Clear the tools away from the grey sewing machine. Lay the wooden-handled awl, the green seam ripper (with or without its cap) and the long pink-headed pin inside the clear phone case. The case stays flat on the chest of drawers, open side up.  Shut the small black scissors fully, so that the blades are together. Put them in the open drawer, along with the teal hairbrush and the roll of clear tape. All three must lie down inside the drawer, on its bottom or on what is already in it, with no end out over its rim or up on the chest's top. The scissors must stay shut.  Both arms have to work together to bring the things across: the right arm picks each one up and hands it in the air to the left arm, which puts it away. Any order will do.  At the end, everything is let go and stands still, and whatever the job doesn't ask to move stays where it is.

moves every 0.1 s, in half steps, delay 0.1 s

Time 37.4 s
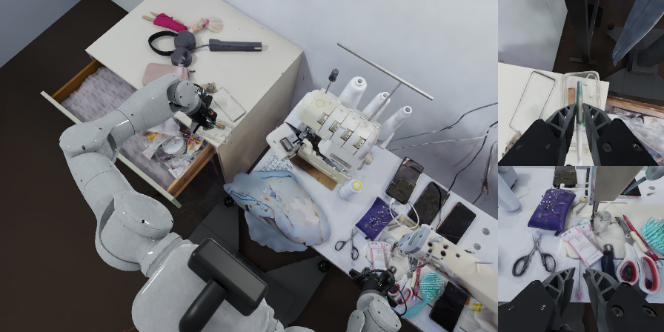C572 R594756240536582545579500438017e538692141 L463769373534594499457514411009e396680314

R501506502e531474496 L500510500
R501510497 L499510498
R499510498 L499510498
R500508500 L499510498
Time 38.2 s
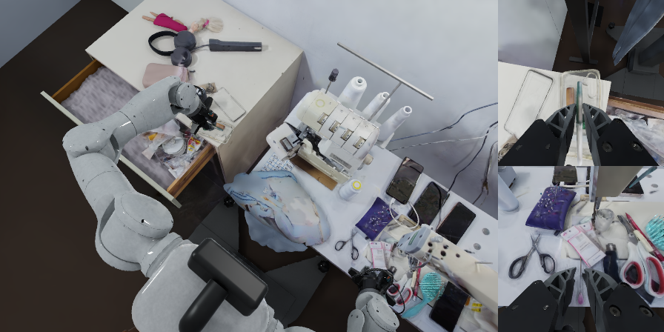C572 R594758241536581546579500438016e544687140 L463772373534594499458514411009e397681314

R502506499 L501508497
R503504501 L501510497
R504504502e516490501 L500510500
R502506503e517490503 L499510498
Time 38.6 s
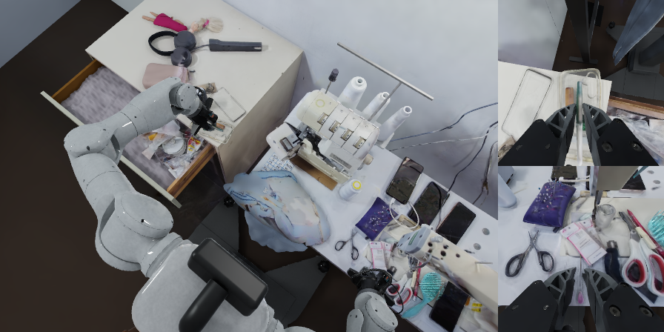C572 R594760240536582546578501438016e545686140 L463774373534594499458514411009e398682314

R503506501 L500510500
R500508500 L500510500
R503506501 L499510498
R503506501 L500510500
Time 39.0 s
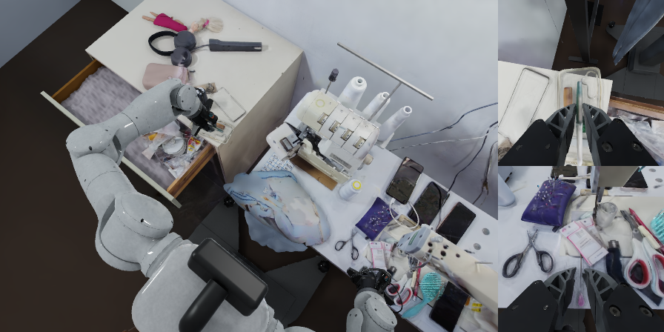C572 R594762241535582545578500438016e547685141 L463775373534594499458514411009e398683314

R504504502 L499510498
R502504503 L501510497
R502504503 L499510498
R502506503 L501510497
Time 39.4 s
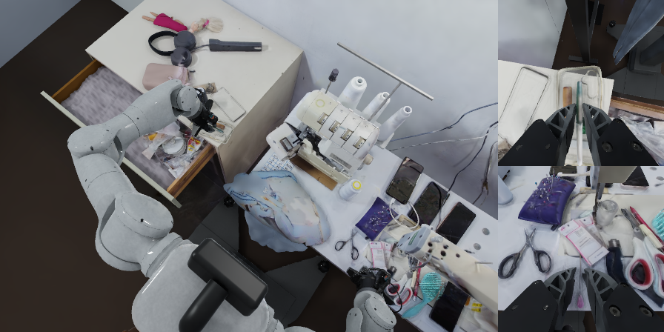C572 R594763241536582545578500438016e547686141 L463777373534594499458514411009e399684314

L499508498
L500504500
hold
hold
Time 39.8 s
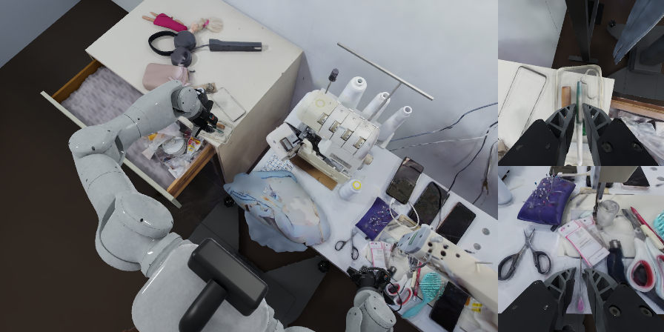C572 R594763241536581546578500438016e547686141 L463778373534594499458514410009e399684314

R499500498498498501484 L501502497500500500514
R499500498498498501484 L501502497500500500508
L502500499500500500505
hold
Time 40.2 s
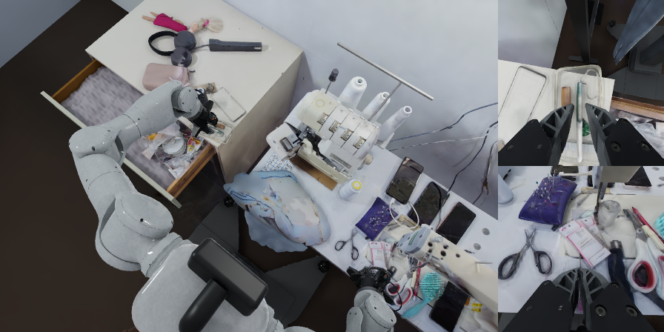C572 R594763241535582546579500439002e548686141 L463778373534594499458514411017e399684314

hold
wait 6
R494494495 L500492500
R488486486 L500484500
R477470506506498501499 L504466492500508500500
